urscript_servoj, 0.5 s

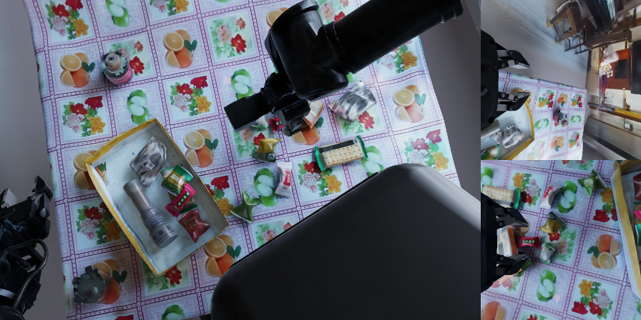R joints -77 -39 115 -109 -54 62 11, 339 -180 60, -1 0 -100, 100 -10 -1, 57. L joints 16 42 8 -125 56 54 17, 434 324 176, 74 -10 -67, -13 -99 0, 51. Camera 159 36 890, 17 -10 -98, -51 -86 0
servoj([-1.3440, -0.6760, 2.0028, -1.9083, -0.9364, 1.0787, 0.1956]) # right
rq_move(118) # right
servoj([0.2771, 0.7410, 0.1326, -2.1824, 0.9822, 0.9497, 0.3050]) # left
rq_move(134) # left

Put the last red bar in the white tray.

servoj([-1.3444, -0.6717, 2.0128, -1.8962, -0.9253, 1.0712, 0.1973]) # right
rq_move(122) # right
rq_move(133) # left
